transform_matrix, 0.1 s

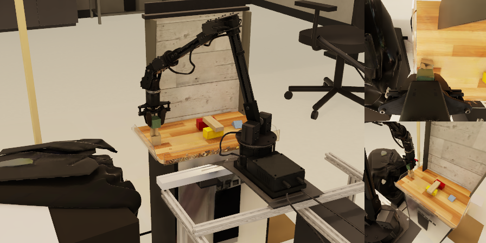R 290 162 76, 1 1 -100, -1 -100 -1, 27. Camera -925 641 639, 83 -39 -40, -43 -90 0
matrix: 1.000 -0.013 0.009 0.290 -0.013 -1.000 0.009 0.162 0.009 -0.009 -1.000 0.076; gripper: 0.027

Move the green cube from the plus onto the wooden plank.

matrix: 1.000 -0.017 0.001 0.290 -0.017 -1.000 0.005 0.162 0.000 -0.005 -1.000 0.091; gripper: 0.016
